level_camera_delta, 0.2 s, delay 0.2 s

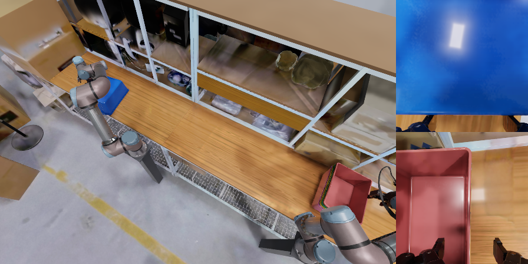R 1064 1213 197, -5 100 8, 82 8 -56, 68. L -944 1361 1224, 0 100 0, -36 0 -93, 88. Camera 1479, 0 88 48, 100 0 0

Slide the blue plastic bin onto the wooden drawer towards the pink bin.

R500500500500500500501 L533500487500501500500
